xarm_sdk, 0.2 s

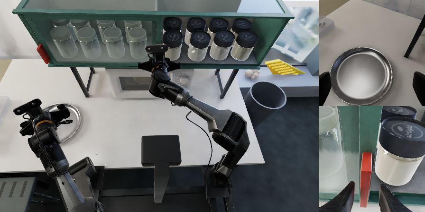R 395 -24 360, 92 -1 -38, -1 -100 1, 30. L 165 406 289, 71 45 -55, 55 -84 1, 99. Camera -197 -5 918, 54 -3 -84, -1 -100 2
right.set_servo_cartesian([394.8, -24.1, 360.5, 178.5, -67.6, 0.8])
right.set_gripper_position(255)
left.set_servo_cartesian([164.9, 406.3, 289.4, 178.5, -56.8, 34.4])
left.set_gripper_position(844)

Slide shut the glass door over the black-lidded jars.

right.set_servo_cartesian([401.1, -21.7, 359.3, 180.0, -67.6, 0.4])
right.set_gripper_position(238)
left.set_servo_cartesian([164.8, 406.1, 289.6, 178.5, -56.8, 34.4])
left.set_gripper_position(850)
